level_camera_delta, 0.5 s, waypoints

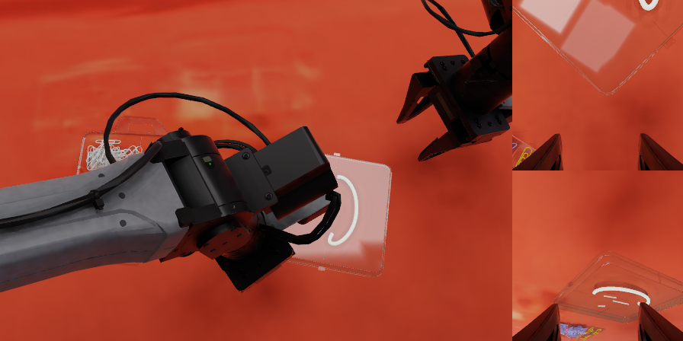R 218 635 313, -42 90 -14, 39 3 -92, 51. L 16 639 177, 18 98 13, 57 0 -82, 49. Camera 712, 3 92 38, 100 -3 0

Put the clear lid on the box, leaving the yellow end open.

R497503490494501501499 L500499500499500499501
